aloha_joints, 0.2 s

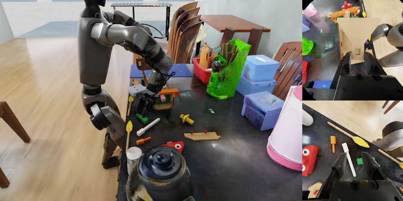R joints -75 -92 104 0 -81 -72 -3, 74 -319 75, -48 -7 -88, -15 99 0, 35. L joints -89 61 -98 5 -50 -13 -55, 241 30 163, -24 -71 -66, -90 41 -11, 28. Camera -124 -886 519, 33 78 -54, 92 -39 0
[-1.551, 1.068, -1.705, 0.090, -0.874, -0.230, -0.956, 0.34, -1.307, -1.607, 1.813, -0.008, -1.422, -1.259, -0.047, 0.43]

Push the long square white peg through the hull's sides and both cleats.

[-1.551, 1.068, -1.705, 0.090, -0.874, -0.230, -0.956, 0.00, -1.146, -1.518, 1.717, 0.008, -1.669, -1.250, -0.162, 0.44]
